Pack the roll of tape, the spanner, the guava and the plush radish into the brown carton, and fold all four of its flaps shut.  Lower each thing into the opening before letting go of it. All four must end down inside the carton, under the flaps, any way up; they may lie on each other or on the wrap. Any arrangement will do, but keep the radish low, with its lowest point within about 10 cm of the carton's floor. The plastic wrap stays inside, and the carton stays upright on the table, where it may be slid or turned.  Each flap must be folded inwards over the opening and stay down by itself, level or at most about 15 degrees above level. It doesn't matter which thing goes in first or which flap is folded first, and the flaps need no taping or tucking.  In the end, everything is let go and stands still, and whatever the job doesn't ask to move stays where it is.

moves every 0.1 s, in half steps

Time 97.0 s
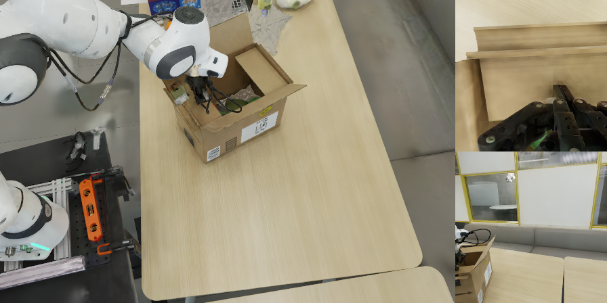C562 R480737420500600500449500586000e408605354

hold
hold
R498500496
R498500496
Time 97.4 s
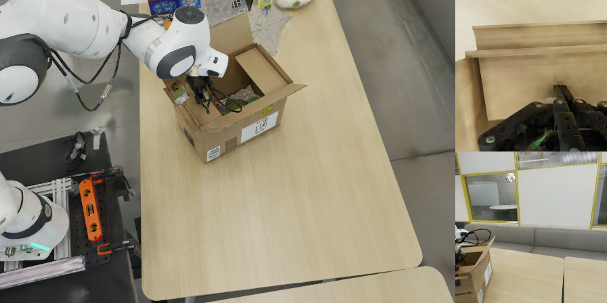C562 R480737420500600500449500586000e408605353

R498500496
R498500496
R498500496
R498500496
R498500496
R498500496
R498500496
R498500496
R498500496
R498500496
R498500496
R498500496
R498500496
R496476497500498500500
R496454497500494500500
R492412511500476500500
R487374526500460500500
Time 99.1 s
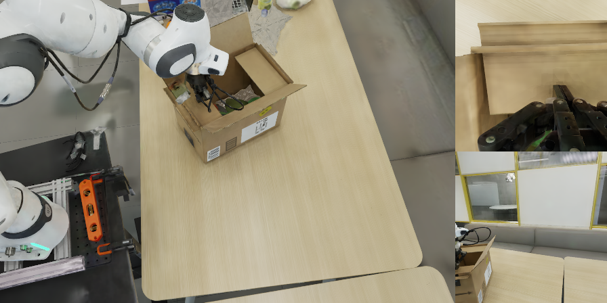C562 R481734420500600501445500583000e406603352

R475344559498440501500
R467330586498428501500
R459344618498416501500
R457366638498408501500
